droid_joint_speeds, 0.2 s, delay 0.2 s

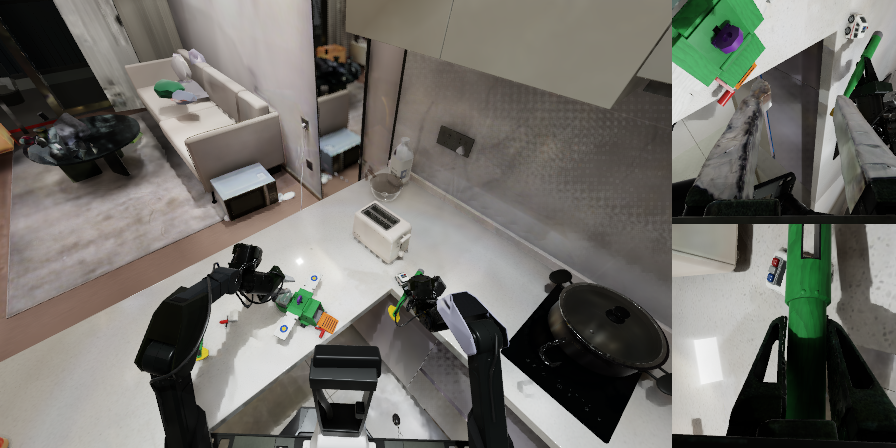R joints 14 125 -56 -39 -12 65, 501 -239 75, 79 0 -62, -52 -53 -67, 21. L joints -11 106 -80 23 -27 -53, 412 175 209, 39 -56 -73, 41 -60 68, 43. Camera -50 2 966, 70 3 -72, 4 -100 0

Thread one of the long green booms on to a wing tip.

[0.30, 0.10, 0.16, -0.67, 0.62, 0.28, 0.93, -0.02, 0.05, -0.04, -0.01, 0.03, -0.01, 0.57]
